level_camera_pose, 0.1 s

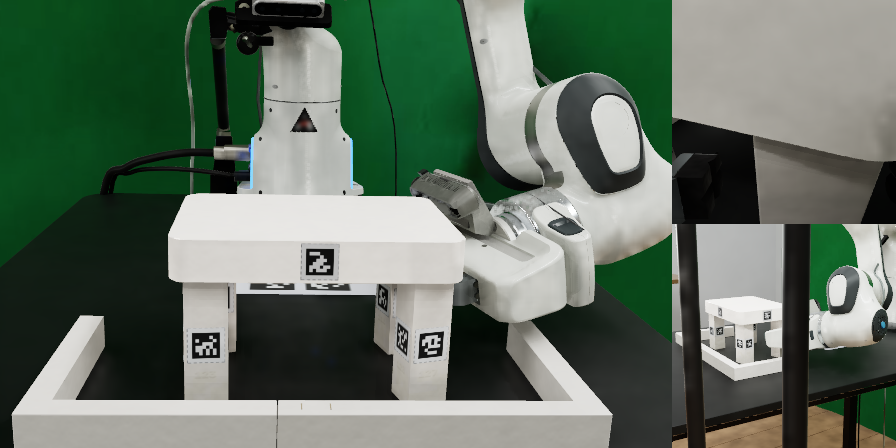R 67 212 664, -91 19 -36, -37 -1 93, 69. Camera 276, 1 24 97, 100 -3 0
R517553416409519464463499593069

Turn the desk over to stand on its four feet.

R517551416409519464464500593070
